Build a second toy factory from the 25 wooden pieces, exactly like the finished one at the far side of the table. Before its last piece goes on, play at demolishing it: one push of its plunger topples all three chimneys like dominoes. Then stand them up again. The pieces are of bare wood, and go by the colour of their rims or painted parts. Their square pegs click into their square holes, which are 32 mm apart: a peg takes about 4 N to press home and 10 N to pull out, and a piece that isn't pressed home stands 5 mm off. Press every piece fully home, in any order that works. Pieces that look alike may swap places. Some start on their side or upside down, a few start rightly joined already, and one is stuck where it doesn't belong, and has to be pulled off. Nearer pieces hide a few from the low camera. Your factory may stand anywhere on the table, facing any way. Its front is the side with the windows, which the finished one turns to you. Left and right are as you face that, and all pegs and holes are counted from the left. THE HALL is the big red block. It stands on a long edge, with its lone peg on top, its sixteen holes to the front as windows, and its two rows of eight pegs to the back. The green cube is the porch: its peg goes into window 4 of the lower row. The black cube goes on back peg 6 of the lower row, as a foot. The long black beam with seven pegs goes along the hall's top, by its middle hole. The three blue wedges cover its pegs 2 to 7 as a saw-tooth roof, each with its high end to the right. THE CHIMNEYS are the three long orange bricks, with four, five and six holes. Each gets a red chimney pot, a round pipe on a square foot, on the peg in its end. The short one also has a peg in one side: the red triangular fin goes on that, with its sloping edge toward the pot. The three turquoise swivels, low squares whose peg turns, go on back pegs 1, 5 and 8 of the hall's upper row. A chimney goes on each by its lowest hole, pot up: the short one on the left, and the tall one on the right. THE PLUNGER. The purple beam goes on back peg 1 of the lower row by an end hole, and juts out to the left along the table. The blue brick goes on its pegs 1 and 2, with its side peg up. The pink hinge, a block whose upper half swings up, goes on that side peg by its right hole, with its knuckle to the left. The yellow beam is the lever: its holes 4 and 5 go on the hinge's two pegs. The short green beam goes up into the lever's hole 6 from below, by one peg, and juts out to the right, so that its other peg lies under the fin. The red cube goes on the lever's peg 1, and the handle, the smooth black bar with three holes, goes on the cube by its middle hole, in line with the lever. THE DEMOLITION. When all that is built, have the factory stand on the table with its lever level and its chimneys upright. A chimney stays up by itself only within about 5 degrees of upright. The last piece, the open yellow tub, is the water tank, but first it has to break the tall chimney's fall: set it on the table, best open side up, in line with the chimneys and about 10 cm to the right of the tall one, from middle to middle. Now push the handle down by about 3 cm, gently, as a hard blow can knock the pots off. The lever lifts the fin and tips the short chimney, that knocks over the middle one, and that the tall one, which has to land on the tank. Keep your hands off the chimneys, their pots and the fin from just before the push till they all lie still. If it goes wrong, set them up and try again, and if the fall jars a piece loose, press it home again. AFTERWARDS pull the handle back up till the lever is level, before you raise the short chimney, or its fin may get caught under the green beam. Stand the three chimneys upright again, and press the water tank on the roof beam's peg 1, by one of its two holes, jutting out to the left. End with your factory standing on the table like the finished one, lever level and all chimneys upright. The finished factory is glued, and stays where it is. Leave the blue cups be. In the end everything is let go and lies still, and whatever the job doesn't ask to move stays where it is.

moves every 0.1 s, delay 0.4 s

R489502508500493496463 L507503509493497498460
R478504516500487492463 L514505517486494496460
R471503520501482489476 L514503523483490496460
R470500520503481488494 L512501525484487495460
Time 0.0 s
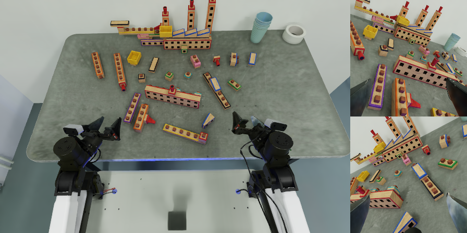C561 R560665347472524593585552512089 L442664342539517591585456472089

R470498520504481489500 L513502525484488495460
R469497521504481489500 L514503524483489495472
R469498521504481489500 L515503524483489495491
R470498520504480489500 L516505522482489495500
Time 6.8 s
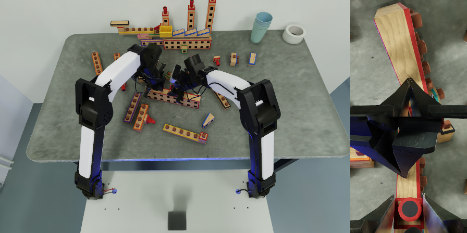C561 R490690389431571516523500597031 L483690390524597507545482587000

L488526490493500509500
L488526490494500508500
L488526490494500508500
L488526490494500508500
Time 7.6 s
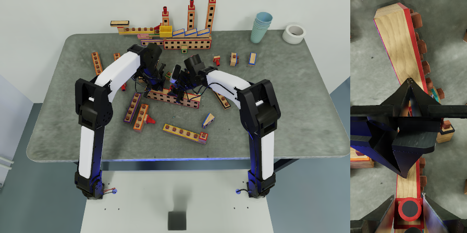C561 R490690389431571516523500597031 L483690390524597507545482587000

R494485505504499504490 L487526490494500508500
R493480506505498506490 L488526490494500508500
R492477507506498506490 L488526490494500508500
R491475507506498507490 L488526490493500509500
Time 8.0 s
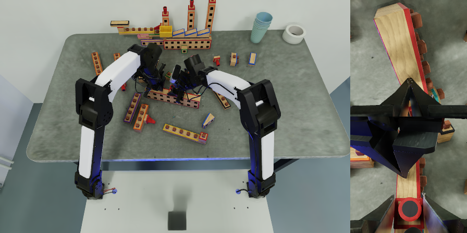C561 R490690389431571516523500597031 L483690390524597507545482587000

R491474507506498507490 L488526490493500509500
R491473507506498507490 L488526490494500508500
R491472507506498507490 L488526490494500508500
R491471506506498507490 L488526490494500508500
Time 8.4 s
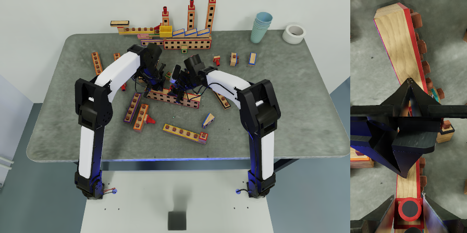C561 R490690389431571516523500597031 L483690390524597508545482587000

R491469506506498507490 L488526490493500509500
R491467506506497507490 L488526490493500509500
R491464506506497507490 L488526490494500508500
R491461506506497508490 L487526490494500508500
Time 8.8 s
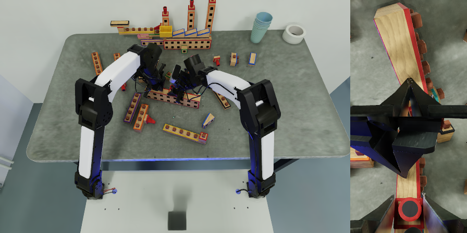C561 R490690389432571517523500597031 L483690390524597507545482587000

R492463505505498508490 L486526491494500509500
R494467504504498506490 L486526491494500509500
R498491501 L486526491494500509500
R502503498497500498490 L486526491494500509500
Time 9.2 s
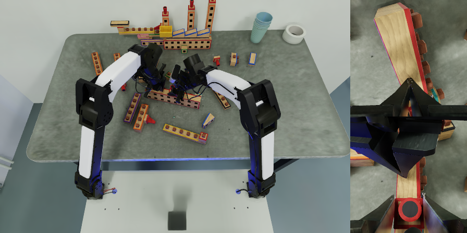C561 R491689389433573516524501597031 L484690390525597507546482587000

R503503499497501498490 L486526491494500509500
R503502500497501497490 L486526491494500509500
L486526491494500509500
R500499503 L486526491494500509500
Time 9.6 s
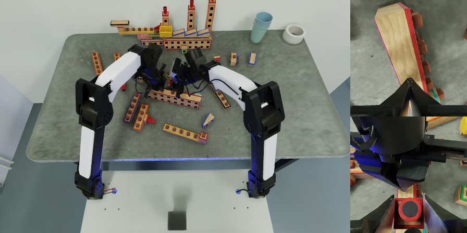C561 R490680389429569517522499597031 L484690390525597507546482587000

R499499503 L485526491494500509500
R498498503 L486526491494500509500
R498498503 L486526491494500509500
R499498503 L486526491494500509500
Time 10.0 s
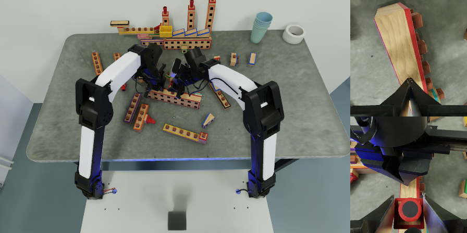C561 R491681388432572515523502597031 L484690390525597507546482587000

L486526491494500509500
L486526491494500509500
L486526491494500509500
L486526491494500509500
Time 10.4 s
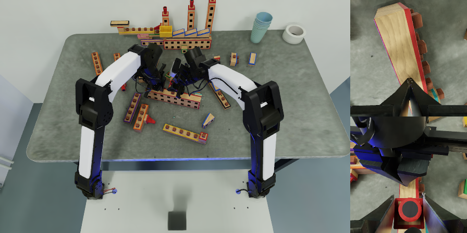C561 R491681388432572515523501597031 L484690390525597507546482587000

R509488501500502500490 L489519494496500507500
R518476502500504500490 L492513497498500505500
R520473502501505499490 L493510498499500504500
R525477503501506499490 L495506500500500503500
R532485502500508498490 L497502502501500502500
R539487504499509497490 L499497505503500500500
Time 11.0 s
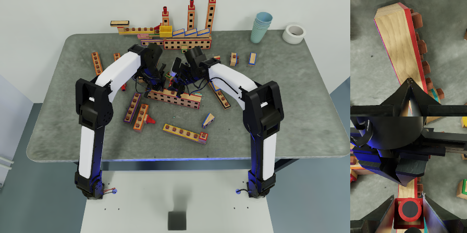C561 R492679389432572516524501597031 L484690390525597507546482587000

R527492502499506498490 L499497504
R526494500499506498490 L498489501503501501500
R531493500500508498490 L496479498503502502500
R540490503500510498490 L496471496504504502500
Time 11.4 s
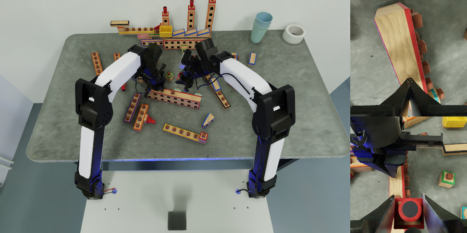C561 R502670391434572523532499595031 L484690390525597507546482587000

R529493503500507498490 L497478496503504502500
R513498499499503499490 L494488489506508504540
R503502496 L490494482509512507540
R501501497 L489496480513515508540
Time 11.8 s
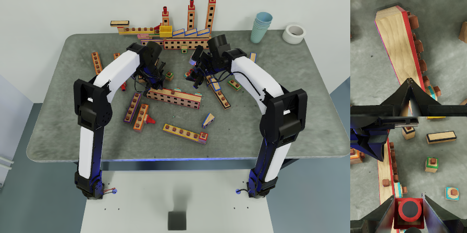C561 R513667393438573530541497591031 L483686390524597510546480586000

R501500498 L489498484515516507522
R501500498 L489502484514516508509
R501500497 L489501484514517508500
R501499498 L489501484514517508500
